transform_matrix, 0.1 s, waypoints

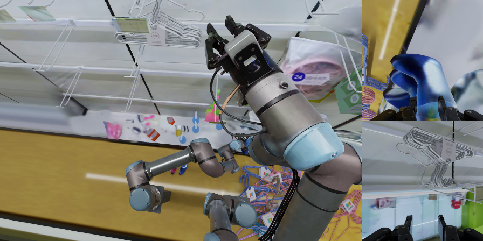R 424 -35 1608, 87 49 0, -49 87 1, 41. L 530 -419 333, 30 -44 -84, 91 41 11, 35. Camera 81 -13 1883, 37 12 -92, 12 -99 -8
right matrix: -0.003 -0.493 0.870 0.424 0.005 0.870 0.493 -0.035 -1.000 0.006 0.000 1.608; gripper: 0.041
left matrix: -0.296 0.906 0.304 0.530 0.799 0.409 -0.440 -0.419 -0.523 0.113 -0.845 0.333; gripper: 0.035

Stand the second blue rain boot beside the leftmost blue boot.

right matrix: -0.001 -0.497 0.868 0.424 0.001 0.868 0.497 -0.035 -1.000 0.002 0.000 1.608; gripper: 0.040
left matrix: -0.125 0.934 0.335 0.518 0.848 0.276 -0.452 -0.473 -0.515 0.227 -0.827 0.345
